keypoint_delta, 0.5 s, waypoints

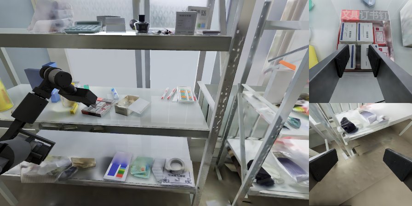R 610 685 228, 37 65 66, 87 2 -50, 86. L -357 413 730, 17 79 59, 96 0 -28, 33. Base. Head 30 29. Camera 464, 0 48 88, 100 -1 0

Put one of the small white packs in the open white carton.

R500500500500500500500500500 L520496494513500496487499504 B500500500 E499500
